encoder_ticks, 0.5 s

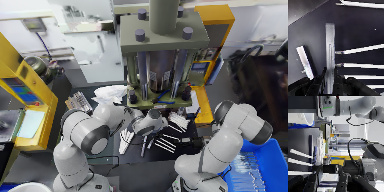R joints -41 29 -5 -150 50 88 89, 239 -233 186, 8 100 0, 1 0 100, 36. L joints -10 20 -37 -138 21 152 -34, 315 -98 116, -3 -2 -100, -51 -86 3, 17. Camera -101 -28 1327, 53 -1 -85, -6 -100 -2
1585,2374,1991,340,2613,3044,3059,36,1932,2271,1629,478,2288,3776,1660,17

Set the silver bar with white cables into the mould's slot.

1585,2374,1991,340,2613,3044,3059,36,2024,2044,1557,414,2058,3675,1884,0
